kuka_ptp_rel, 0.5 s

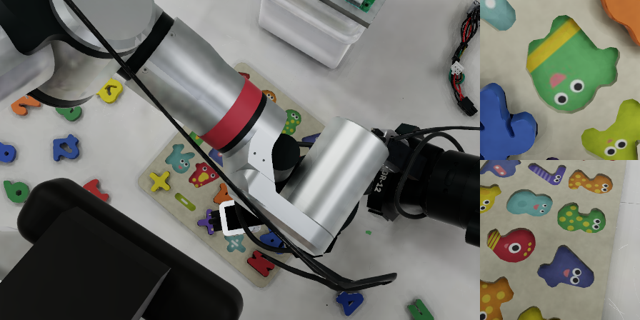R joints -57 -39 55 -44 51 -64 -26, 355 -101 19, -11 81 -57, 99 14 0, 0. L joints -89 13 -91 -75 -114 -68 46, 257 -71 18, 0 0 -100, 74 67 0, 37. Camera 148 -45 826, 15 10 -98, 54 -84 0

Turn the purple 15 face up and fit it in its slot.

L: PTP_REL {A1 0.07, A2 -0.10, A3 -0.18, A4 0.01, A5 -0.08, A6 0.15, A7 -0.17}
L: GRIP(52.1)
